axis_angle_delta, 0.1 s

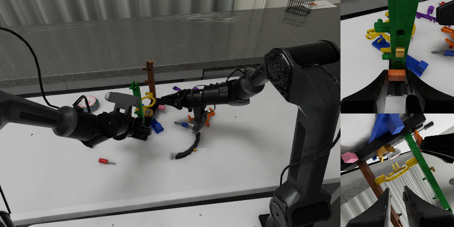R 380 -54 108, 40 88 -27, -75 48 45, 16. L 331 44 70, 74 -31 -60, -39 -92 0, 25. Camera -172 -31 582, 72 -4 -70, -9 -99 -4

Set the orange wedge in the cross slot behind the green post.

right gripper: 1.6
left position: 0.0 -0.1 -0.5; rotation: 0.09 0.72 0.69 0.6; gripper: 0.0
